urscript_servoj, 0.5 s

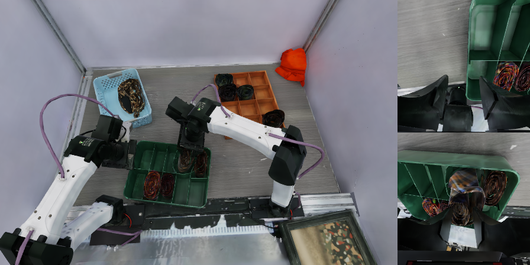R joints 56 108 98 -69 0 65, 194 29 144, 10 17 -98, -16 -97 -19, 38. L joints -16 56 51 -66 -2 -7, 164 261 129, 31 -6 -95, -15 -99 1, 54. Camera -104 8 873, 46 -3 -89, -5 -100 1
servoj([0.9707, 1.8767, 1.7079, -1.2000, -0.0051, 1.1308]) # right
rq_move(144) # right
servoj([-0.2839, 0.9775, 0.8953, -1.1552, -0.0369, -0.1209]) # left
rq_move(97) # left

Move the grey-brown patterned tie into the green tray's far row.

servoj([0.9712, 1.8669, 1.6306, -1.1532, 0.0093, 1.1305]) # right
rq_move(183) # right
rq_move(94) # left
